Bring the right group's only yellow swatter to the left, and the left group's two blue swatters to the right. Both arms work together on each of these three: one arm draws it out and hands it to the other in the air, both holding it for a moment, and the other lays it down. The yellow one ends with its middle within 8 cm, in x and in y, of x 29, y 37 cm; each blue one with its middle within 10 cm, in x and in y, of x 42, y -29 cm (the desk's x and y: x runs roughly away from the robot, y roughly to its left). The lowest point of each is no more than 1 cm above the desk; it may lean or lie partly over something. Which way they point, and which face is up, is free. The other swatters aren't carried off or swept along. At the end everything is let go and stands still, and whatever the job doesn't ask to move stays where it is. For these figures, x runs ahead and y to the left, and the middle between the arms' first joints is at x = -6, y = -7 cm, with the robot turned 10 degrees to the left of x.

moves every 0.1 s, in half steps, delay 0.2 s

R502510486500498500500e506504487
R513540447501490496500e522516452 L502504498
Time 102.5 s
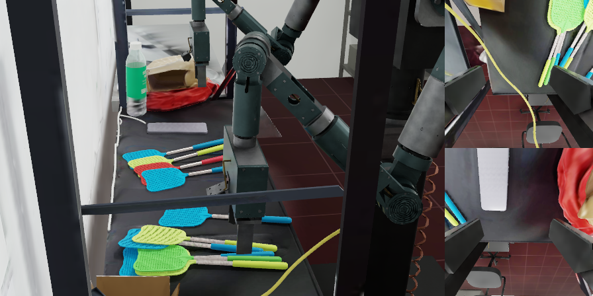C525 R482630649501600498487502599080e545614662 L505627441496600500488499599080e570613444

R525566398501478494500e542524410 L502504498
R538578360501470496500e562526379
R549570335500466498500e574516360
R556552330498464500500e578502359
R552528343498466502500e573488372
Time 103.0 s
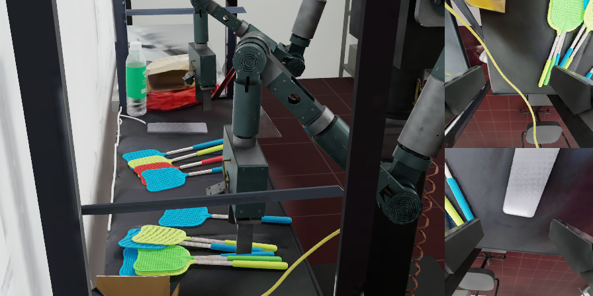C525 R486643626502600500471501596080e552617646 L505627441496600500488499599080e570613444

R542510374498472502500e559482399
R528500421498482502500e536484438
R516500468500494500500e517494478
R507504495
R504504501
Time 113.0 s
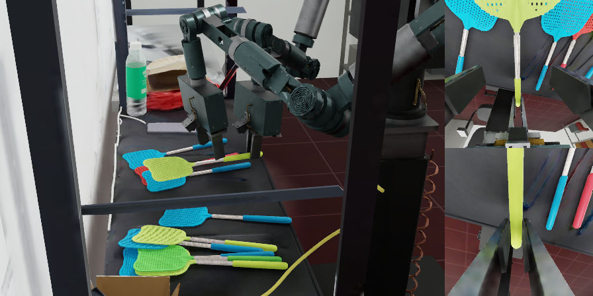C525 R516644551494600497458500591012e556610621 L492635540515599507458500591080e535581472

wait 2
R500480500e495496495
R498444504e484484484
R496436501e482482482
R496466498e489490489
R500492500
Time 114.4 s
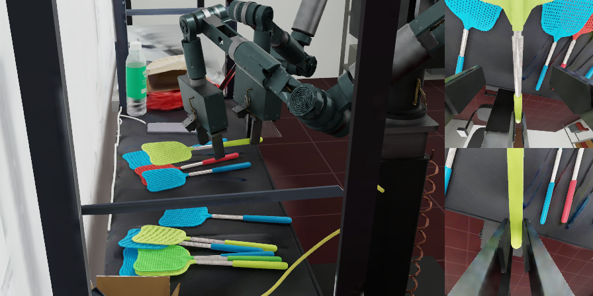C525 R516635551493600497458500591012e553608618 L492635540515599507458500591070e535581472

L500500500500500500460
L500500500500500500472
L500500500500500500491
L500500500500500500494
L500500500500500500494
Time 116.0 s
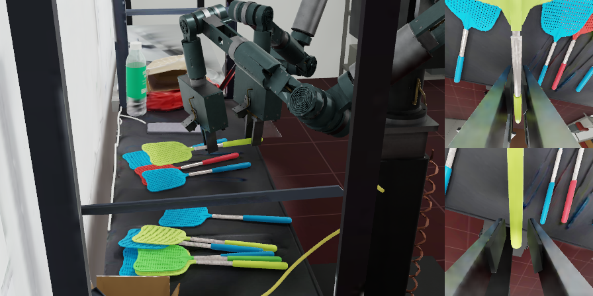C525 R516635551493600497458500591025e552607618 L492635540515599507458500591007e535581472

R498488500
R500476500
R500482498
R500482498e466488512
R504476501e458484515
R497480506
R502480502
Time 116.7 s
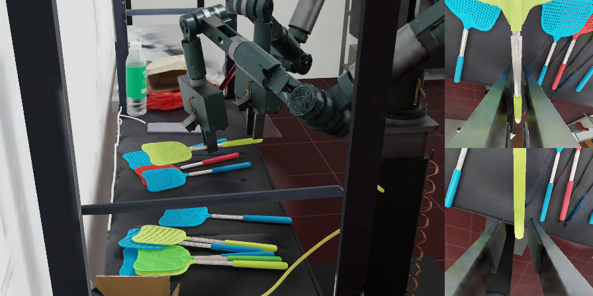C525 R516630551494600496458501591025e549605618 L492635540515599507458500591007e535581472

R506476503
R504482502e470486510
R500492500e472488513
R496498503
hold
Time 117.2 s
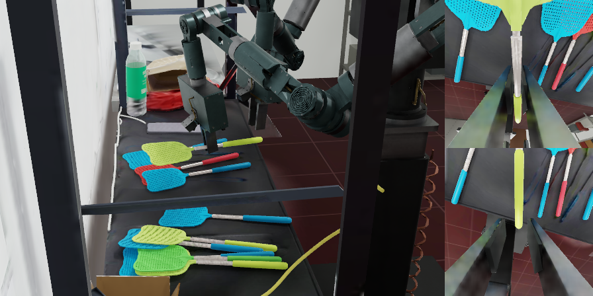C525 R517624552494600497458500591025e544603619 L492635540515599507458500591007e535582472

hold
L500500498e502504500
L498498488504504501494e509516495
L492498471508508501494e519532490
L488498452510510503494e530548488
L486502432512510503494e540558483
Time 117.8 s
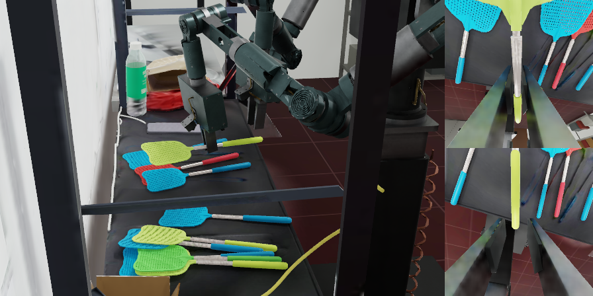C525 R517624552494600497458500591025e543602619 L491634538515598510461497592007e538586471

L490512406512506502494e551566482
L497522379508502501494e561570481
L510532354e569572480
L529540336502496498494e575570481
L552548325501492494494e581566484
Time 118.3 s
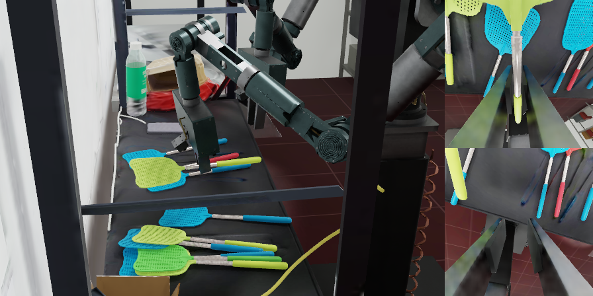C525 R517624552494600497458500591025e543602619 L490638509513598516468489594007e551601467

L574550326497488492494e580558488
L591546336493486489494e578548490
L599540355494488487494e570538491
L595530383494490487494e559530493
L577520415495490489494e545520496
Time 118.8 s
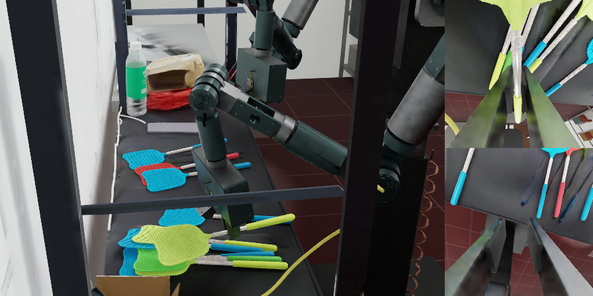C525 R517624552494600497458500591025e543602619 L506648469518597514460495591007e568614463

L548512452497494494494e527512497
L520506482e512504500
L504502497
hold
hold
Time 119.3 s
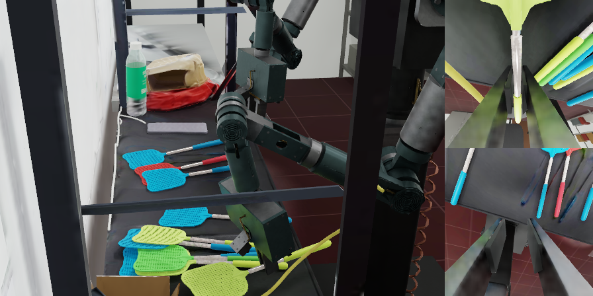C525 R517624552494600497458500591025e543602619 L520652453524596512455500589007e577618462

hold
L502512500
L502522500
L504524499
L504524499e515506478
L502522500e513506473
L502514496
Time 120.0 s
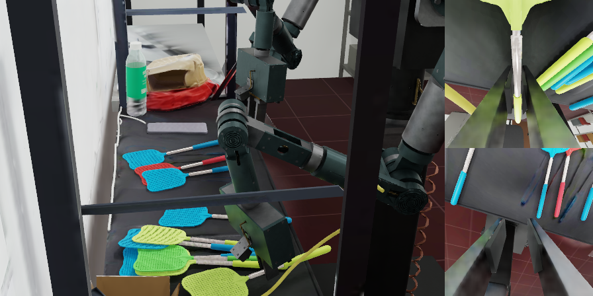C525 R517624552494600497458500591025e543602619 L520657453524596512455500589007e579619462

L502508498
L500508500
L500506500502500500514
L502502498502500500510e503500488
Le502500488
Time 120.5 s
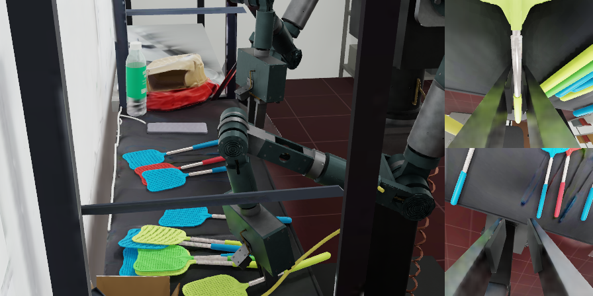C525 R517624552494600497458500591025e543602619 L520659453524596512455500589011e581620459

hold
hold
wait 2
L500490500
L500482500
L498476500
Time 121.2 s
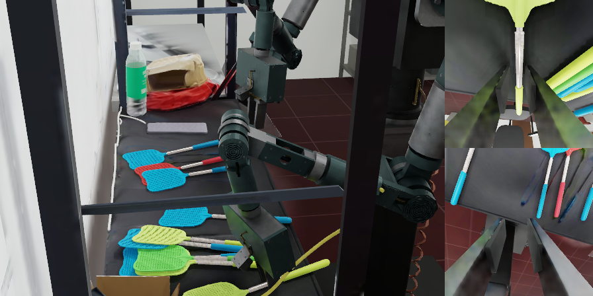C525 R517624552494600497458500591025e543602619 L521659453524596513455500589017e581620458

L498472500
L498470500
L498472500e490496485
L498482500e494496481
L501494496
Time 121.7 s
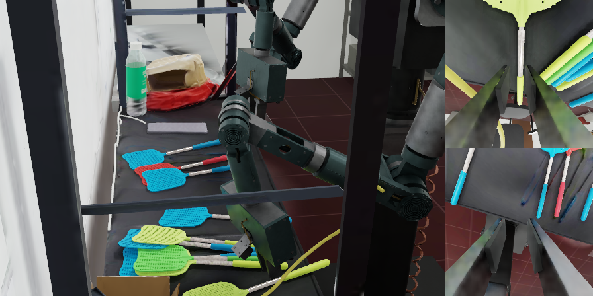C525 R517624552494600497458500591025e543602619 L520652454524596513455499589017e579619457

hold
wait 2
L476502515499510504500e490496503
L420508556500534516500e465486508
L368510600498562530500e442474513
L355504627494576533500e432468516
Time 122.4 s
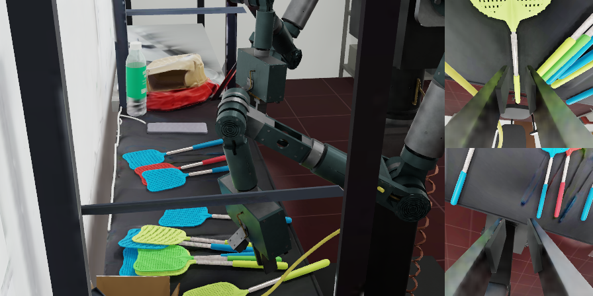C525 R517624552494600497458500591025e543602619 L516652455521597511461498592017e576618456

L376500621490570531500e437466516
L421498583493546521500e458476511
L472498533497518508500e483490504
L494500503
hold
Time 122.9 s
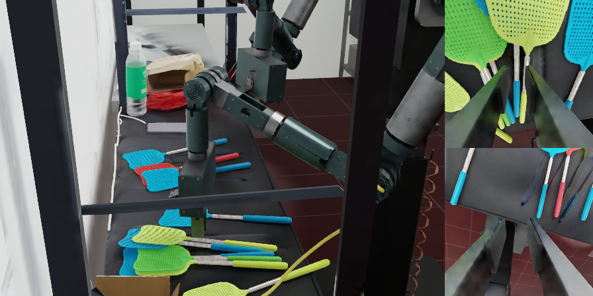C525 R517624552494600497458500591025e543602619 L487652482499600501514499599017e563611459

hold
hold
L503510492492500501500e502502498
L509526477477502503500e509506491
L511528475473504503500e511508491
L508516487486502500500e506504497
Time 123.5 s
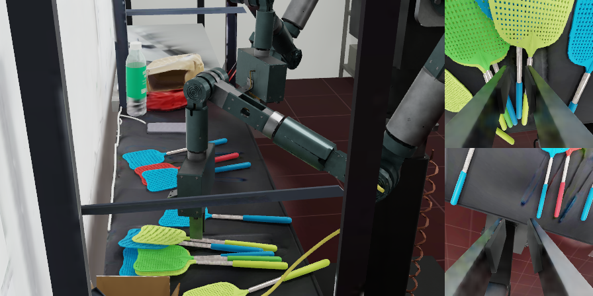C525 R517624552494600497458500591025e543602619 L487654480498600495514505599017e563611459

L502504498
hold
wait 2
L501504506
L502506512502500500500
L502508512
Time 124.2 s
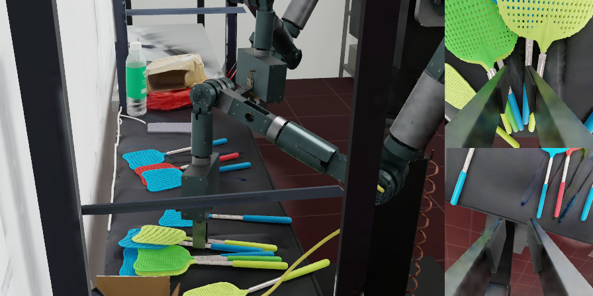C525 R517624552494600497458500591025e543602619 L488657478497599486515514598017e564612458

L503508510
L503508508e496498483
L501508506e495496479
L498508498
L500510498
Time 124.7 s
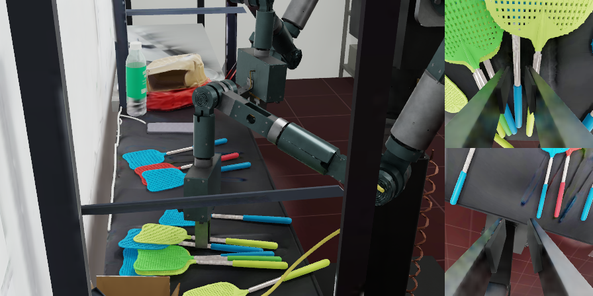C525 R517624552494600497458500591025e543602619 L489659481498599487516513598017e565612458

L500506500500500500483
L500502500500500500483
L500500500500502500494
L500500500500502500494
L500500500500500500494
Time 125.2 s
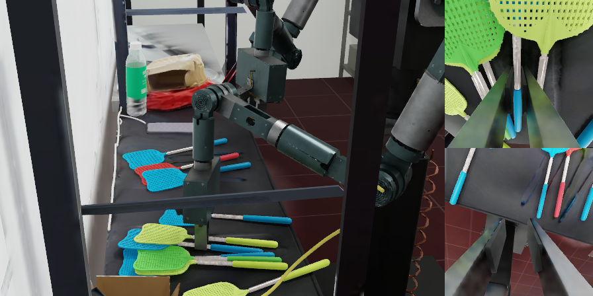C525 R517624552494600497458500591025e543602619 L488660481497599487515513598007e564612457

L500490500490500497494
L500482500483500494494
L504484499480502499494
L509486493477502503494e489492491
L518492488486498502494e496498481
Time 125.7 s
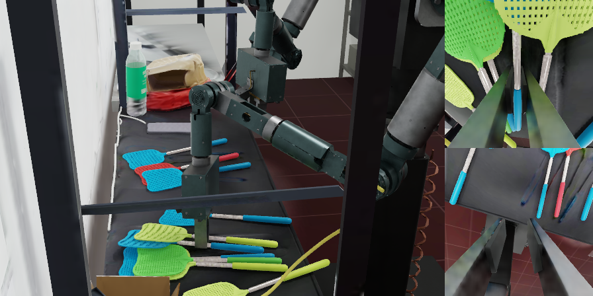C525 R517624552494600497458500591025e543602619 L488658480499598478516522596007e562611457

L517492480496494501494
L510496485
L510498485498496500494
L516496482498496500494
L512498487
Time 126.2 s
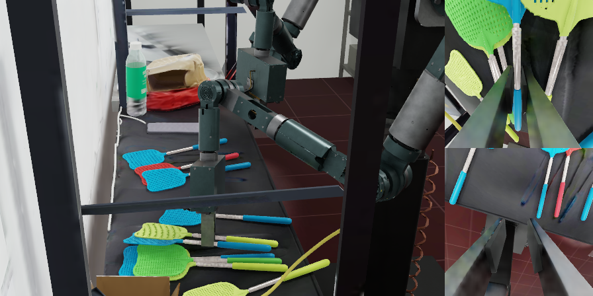C525 R517624552494600497458500591025e543602619 L492656477499595470513530594007e562611455

L512498487500496500494
L516496482500492500494
L514496484500494500494
L514496484500494500494
L517494480500492500494
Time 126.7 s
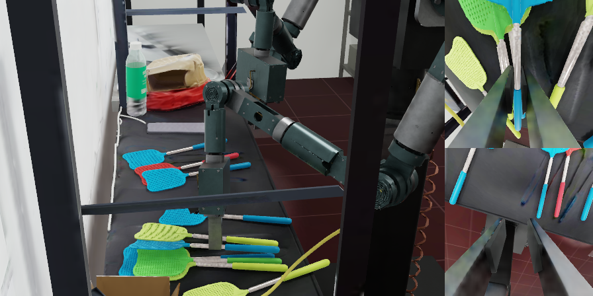C525 R517624552494600497458500591025e543602619 L495655473500595470509530595007e564612453

L514496484
L512496483502494500494
L514494482502492502494
L514494484502492502494
L512494485504494501494
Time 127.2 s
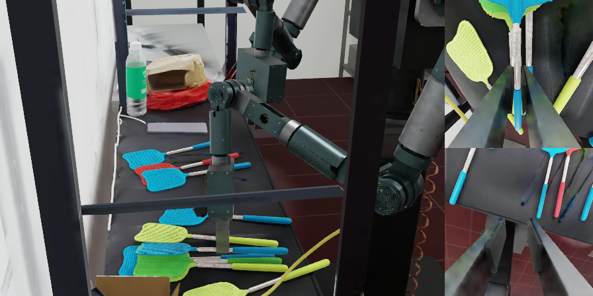C525 R517624552494600497458500591025e543602619 L499654468502595470503530595007e567613451

L510494485504494501494
L510496487502494502494
L509496489502494502494
L507498493
L507488495508500501494
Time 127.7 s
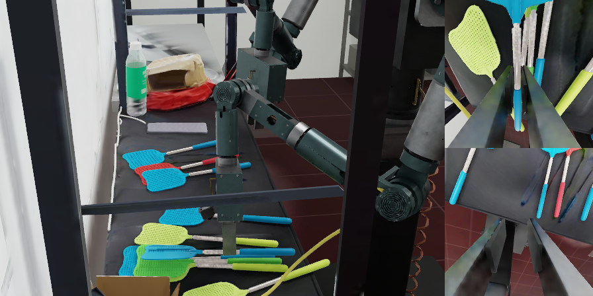C525 R517624552494600497458500591025e543602619 L502652465502596473497527596007e570615449

L507478495514500502494
L504484497510500501494
L504484497512500502494
L507478495516500502494
L503482494510498503494
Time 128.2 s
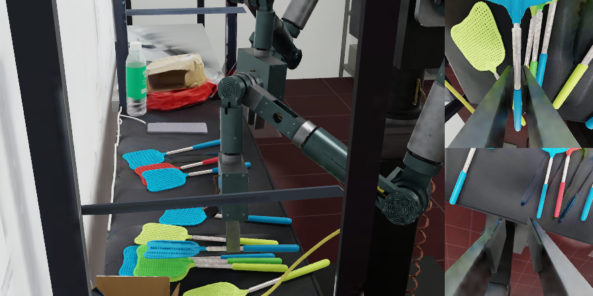C525 R517624552494600497458500591025e543602619 L504649463501598481495519598007e572615447

L500494498
hold
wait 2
L497500510e496498501
L486500534506500501494e483494508
L473498569510498501494e468486516
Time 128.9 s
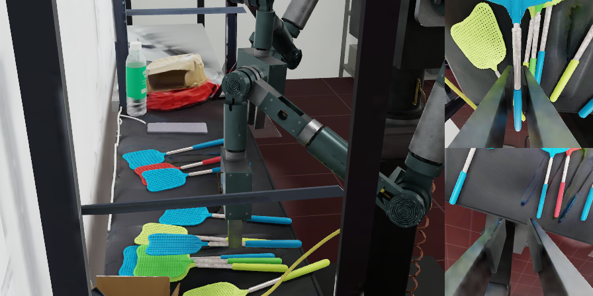C525 R517624552494600497458500591025e543602619 L504646463500599486495514599007e572615447

L463496600512494500494e453478524
L460492624514494498494e440470531
L462488640516492498494e433462534
L469482649515490496494e430454540
L479478649511486491494e428446543
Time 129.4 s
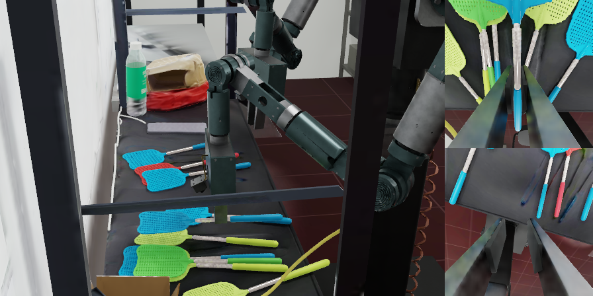C525 R517624552494600497458500591025e543602619 L496645491502600499489501599007e560608453

L490474644509484491494e430440544
L498474631505482491495e436436544
L504476615501480490494e442434543
L508478600499480490494e450436542
L508480580497482492495e459442537
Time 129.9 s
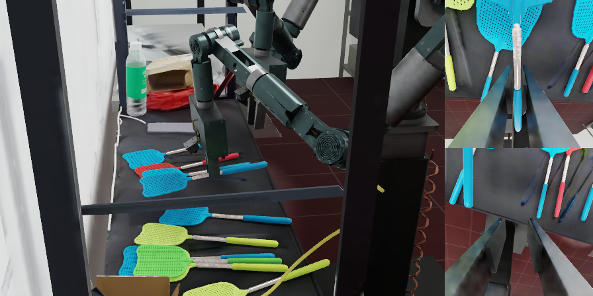C525 R517624552494600497458500591025e543602619 L494641525510599507474495596007e545596463

L507482559495482493494e468450530
L505488541497486496494e479462522
L501492522498492500495e488478513
L499496506e495492505
hold
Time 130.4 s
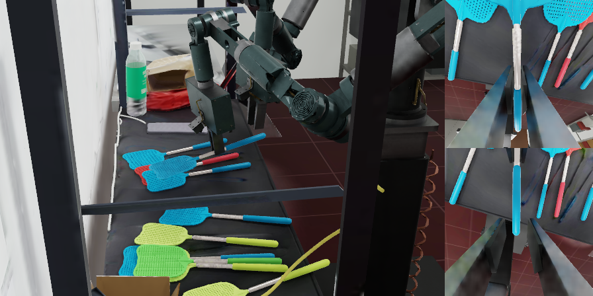C525 R517624552494600497458500591025e543602619 L496637542515599508459499591007e536583471

hold
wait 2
L502478500e496492501
L506440497e490482499
L506432497e488480498
L502464500e494488499
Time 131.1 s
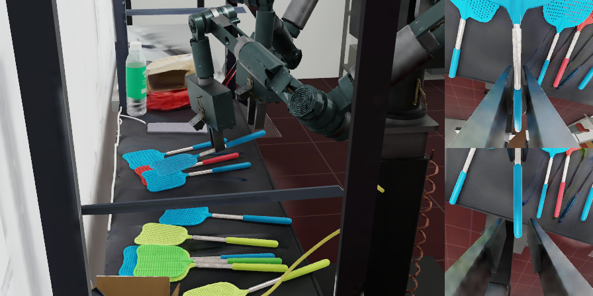C525 R517624552494600497458500591025e543602619 L497633542515599507458500591007e535582471

L500492500
hold
hold
hold
R500500500500500500475
R500500500500500500475
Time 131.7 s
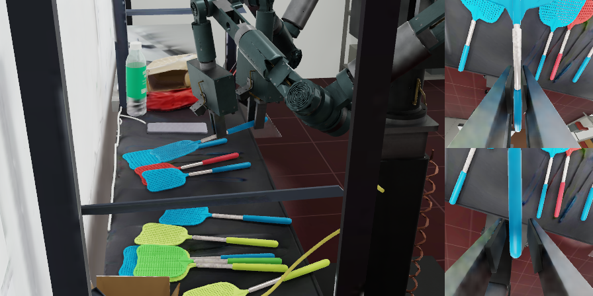C525 R517624552494600497458500591025e543602619 L497626542515599507458500591007e534579471

R500500500500500500489
R500500500500500500489
R500500500500500500489
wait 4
L500500500500500500514
L500500500500500500510
hold
hold
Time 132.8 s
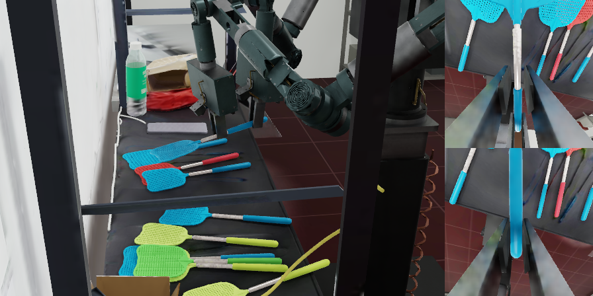C525 R517624552494600497458500591012e543602619 L497626542515599507458500591018e534579471

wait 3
L500488500
L500476500
L490474497
L483478494
L481478492
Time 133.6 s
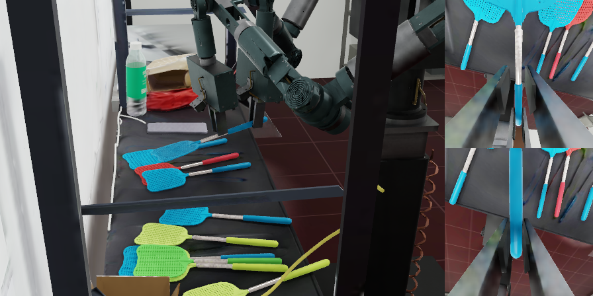C525 R517624552494600497458500591012e543602619 L497623542515599507458500591017e533578471

L489486495
L487488494
L481486492
L477484491
L477484491
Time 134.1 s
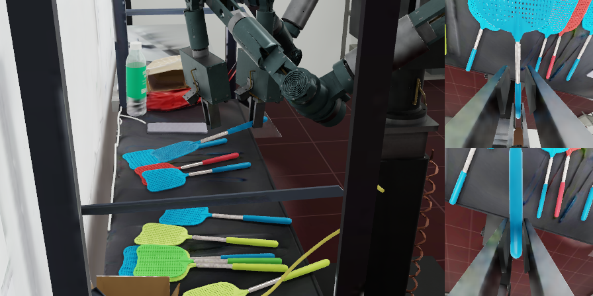C525 R517624552494600497458500591012e543602619 L493619540515599507458500591017e532574471

L487490494
L496496498
hold
hold
hold
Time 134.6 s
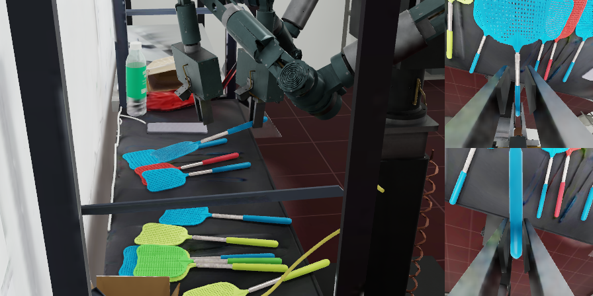C525 R517624552494600497458500591012e544603620 L489616538515599507457499591017e530571471

R498506502498504500490e506506503
R492518513494518501490e525524511
R488534533490534501490e552544523
R485550557488550500490e576558534
R484564583490562503490e597564543
R488574613496568503490e615562549
R498578643501572504490e626554552
